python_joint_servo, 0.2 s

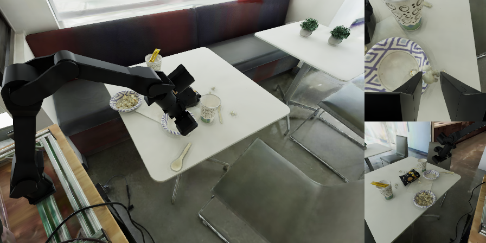R joints -12 117 87 -30 -1 1, 489 -104 123, 49 -9 -87, -22 -97 -2, 21. Camera 173 -423 622, 46 48 -75, 75 -66 3
arm.servo_j([-0.215, 2.050, 1.511, -0.520, -0.016, 0.021])
arm.gripper.move(0.021)

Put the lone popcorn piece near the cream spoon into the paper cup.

arm.servo_j([-0.172, 2.198, 1.747, -0.462, -0.006, 0.013])
arm.gripper.move(0.020)
